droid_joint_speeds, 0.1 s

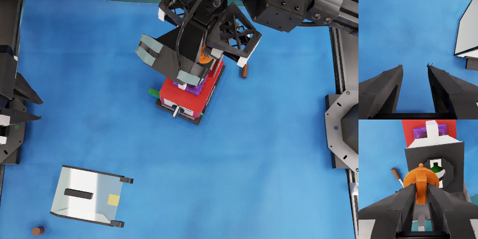R joints -11 16 -30 2 103 -70, 85 -43 291, -1 1 -100, 53 85 0, 9. L joints -7 -51 48 1 61 -6, -8 262 226, 0 -50 -87, -100 -2 1, 24. Camera -153 3 790, 22 -1 -97, 1 -100 1

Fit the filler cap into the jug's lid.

[-0.03, 0.04, -0.02, 0.00, -0.01, -0.22, 1.00, 0.00, 0.00, 0.00, 0.00, 0.00, 0.00, 0.63]
